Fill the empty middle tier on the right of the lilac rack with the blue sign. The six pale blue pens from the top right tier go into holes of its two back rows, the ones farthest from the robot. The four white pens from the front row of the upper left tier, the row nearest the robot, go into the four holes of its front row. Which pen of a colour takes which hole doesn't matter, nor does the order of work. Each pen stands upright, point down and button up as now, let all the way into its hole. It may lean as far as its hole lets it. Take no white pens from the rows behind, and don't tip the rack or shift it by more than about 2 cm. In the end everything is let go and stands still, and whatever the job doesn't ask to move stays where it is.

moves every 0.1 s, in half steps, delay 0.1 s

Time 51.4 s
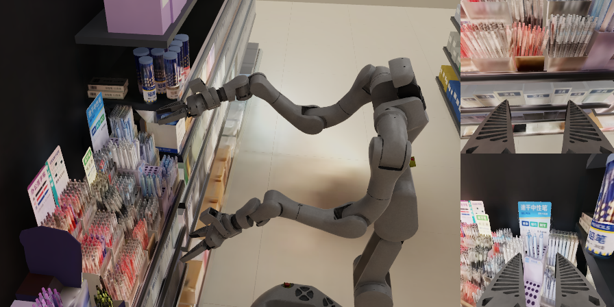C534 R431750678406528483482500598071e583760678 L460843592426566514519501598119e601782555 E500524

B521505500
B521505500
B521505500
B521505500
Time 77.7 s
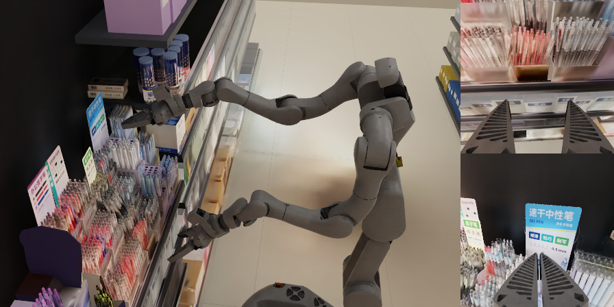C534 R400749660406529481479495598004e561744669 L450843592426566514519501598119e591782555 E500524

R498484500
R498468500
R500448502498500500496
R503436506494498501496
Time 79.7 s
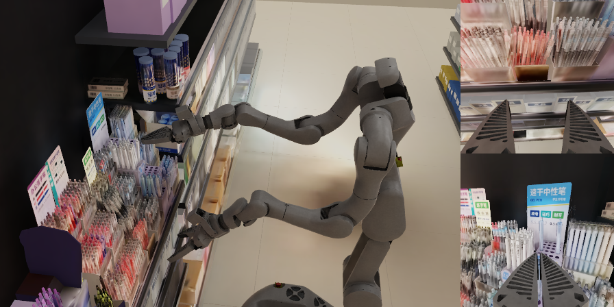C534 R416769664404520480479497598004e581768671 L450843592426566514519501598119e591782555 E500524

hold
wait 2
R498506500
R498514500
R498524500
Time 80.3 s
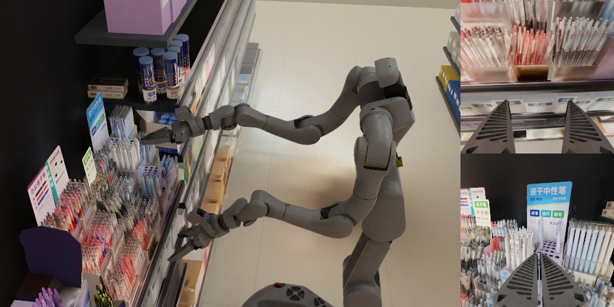C534 R416770664404519480479497598004e581768671 L450843592426566514519501598119e591782555 E500524

R500528500502500498496
R500530498
R498530500501500496496
R498532498
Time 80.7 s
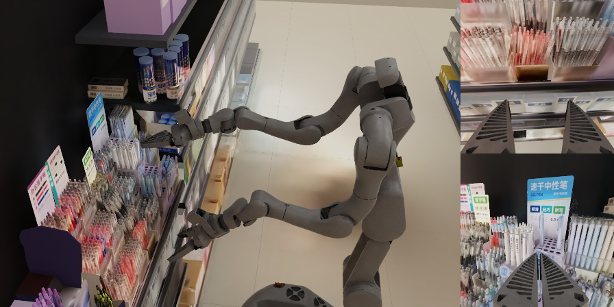C534 R416775664404521480479497598004e581768671 L450843592426566514519501598119e591782555 E500524

R495528495503500495496
R495520495505500495496
R495514497
R498512498
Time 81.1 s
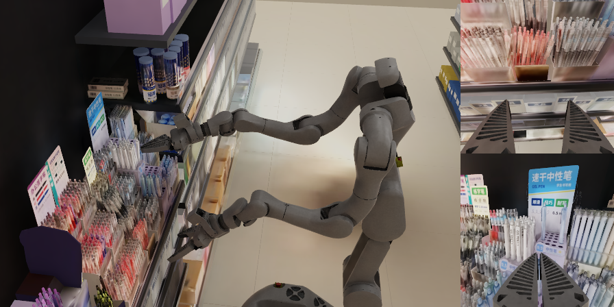C534 R415779663405524481479495598004e581767670 L450843592426566514519501598119e591782555 E500524

R498508500
R498502500500500498514
R498500500500500500508
R500502500500500500506
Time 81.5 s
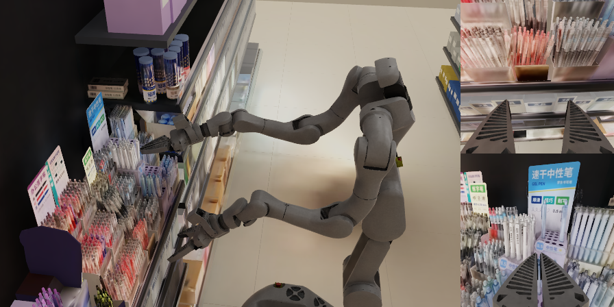C534 R415779663405524481479495598012e581767670 L450843592426566514519501598119e591782555 E500524

hold
hold
hold
R513496502497500494500
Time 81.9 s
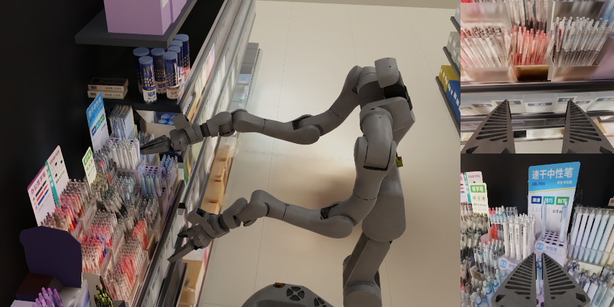C534 R415779663405525481479495598012e581767670 L450843592426566514519501598119e591782555 E500524

R527488505492500491500
R524462510493500493500
R517444513495500497500
R490432534498500498510
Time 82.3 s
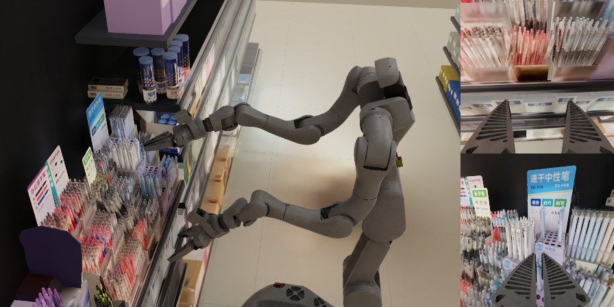C534 R419773664406527480479499598012e579766672 L450843592426566514519501598119e591782555 E500524

R467432556498500500510
R455430567500500500513
R452432565500500500509
R459432542498500500506
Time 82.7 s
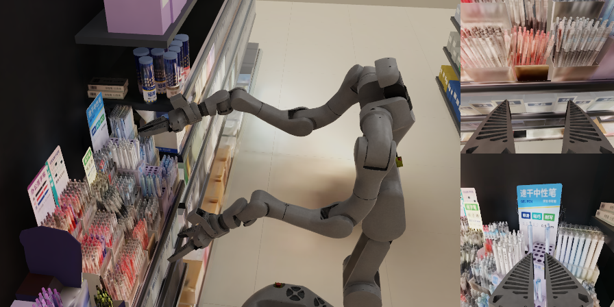C534 R411761675406528480479499598027e572759676 L450843592426566514519501598119e591782555 E500524

R467436520
R483460505
R494482501
hold
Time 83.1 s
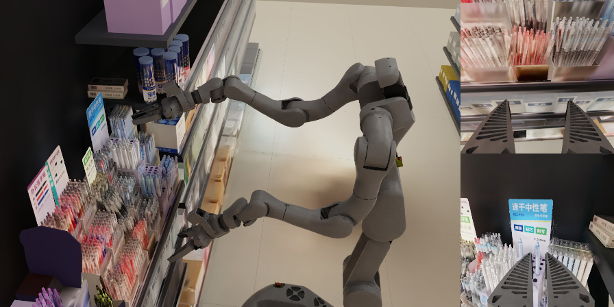C534 R407753677406527480479498598028e566752678 L450843592426566514519501598119e591782555 E500524

hold
hold
hold
hold
R487482496502500498490
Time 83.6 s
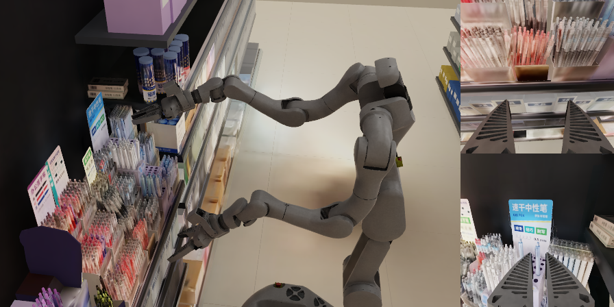C534 R407752677406527480479499598028e565750678 L450843592426566514519501598119e591782555 E500524

R472464493503500495490
R457466487503500495490
R449482489503500495500
R456488491
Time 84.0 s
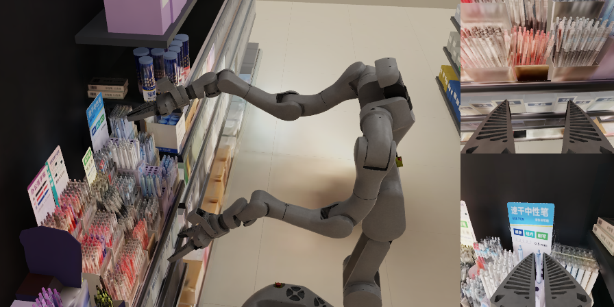C534 R399749675408532479478500598014e559741677 L450843592426566514519501598119e591782555 E500524

R464488494504502499500
R477494498
R487494498
R494496501504500501486
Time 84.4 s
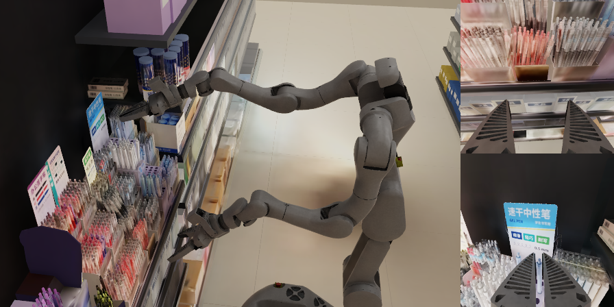C534 R396749674408533480479500598014e556735676 L450843592426566514519501598119e591782555 E500524

R496498503504500501486
R496496503
R496496503
R498496502
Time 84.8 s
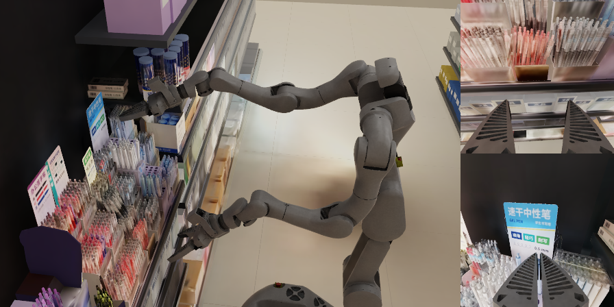C534 R396749674408533480479499598005e556734675 L450843592426566514519501598119e591782555 E500524

R498482502
R498468502
R503452504498500502496
R507442503497500507496
